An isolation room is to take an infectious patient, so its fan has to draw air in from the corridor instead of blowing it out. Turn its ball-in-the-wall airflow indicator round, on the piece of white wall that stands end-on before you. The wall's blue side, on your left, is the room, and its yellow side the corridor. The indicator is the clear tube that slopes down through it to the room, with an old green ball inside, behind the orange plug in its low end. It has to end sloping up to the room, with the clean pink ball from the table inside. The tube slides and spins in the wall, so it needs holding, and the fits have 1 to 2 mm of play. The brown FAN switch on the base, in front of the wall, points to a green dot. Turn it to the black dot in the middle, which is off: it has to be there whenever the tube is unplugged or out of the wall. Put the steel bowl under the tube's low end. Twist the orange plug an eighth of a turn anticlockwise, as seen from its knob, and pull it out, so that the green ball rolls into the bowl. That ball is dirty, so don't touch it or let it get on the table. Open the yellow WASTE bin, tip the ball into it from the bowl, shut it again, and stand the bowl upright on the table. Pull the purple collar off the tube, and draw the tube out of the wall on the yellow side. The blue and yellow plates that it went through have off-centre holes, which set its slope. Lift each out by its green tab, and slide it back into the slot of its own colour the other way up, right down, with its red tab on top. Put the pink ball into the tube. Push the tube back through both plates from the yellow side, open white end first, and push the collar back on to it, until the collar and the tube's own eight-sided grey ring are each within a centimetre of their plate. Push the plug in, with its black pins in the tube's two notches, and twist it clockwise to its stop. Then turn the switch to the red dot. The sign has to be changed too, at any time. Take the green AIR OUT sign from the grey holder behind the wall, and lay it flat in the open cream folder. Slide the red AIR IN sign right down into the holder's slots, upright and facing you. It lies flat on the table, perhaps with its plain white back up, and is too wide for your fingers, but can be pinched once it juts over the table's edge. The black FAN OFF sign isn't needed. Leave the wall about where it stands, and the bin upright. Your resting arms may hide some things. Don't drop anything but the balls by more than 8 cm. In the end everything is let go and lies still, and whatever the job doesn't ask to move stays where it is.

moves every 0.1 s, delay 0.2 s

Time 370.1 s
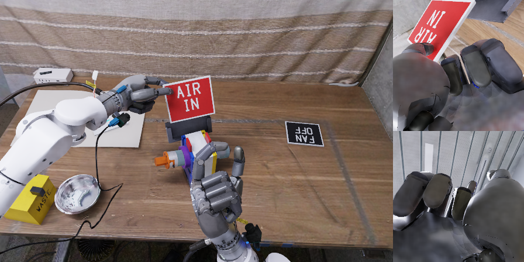C548 R517598325537430561573563527027e580649235 L485628400595531509477544587003e397624279

L502508503502498503500
L500506506504497503500
L499505507504496503500
Re505499503 L500506505503497503500
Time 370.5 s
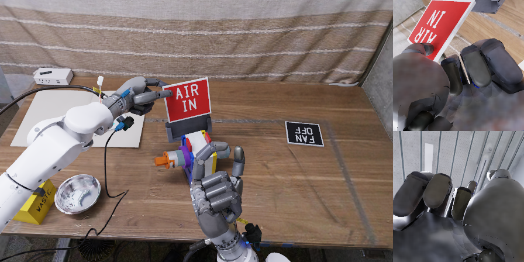C548 R517598325537430561573563527027e581649235 L484632403592535518469537588003e399626279

Re506498503 L500506504502498502500
L500506504502498502500
L500505505503497502500
L501504503502498502500
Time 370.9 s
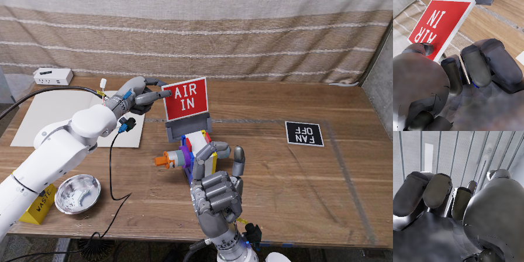C548 R517598325537430561573563527027e581649236 L483633405590538522465533588003e399627279

L502503500
hold
hold
hold
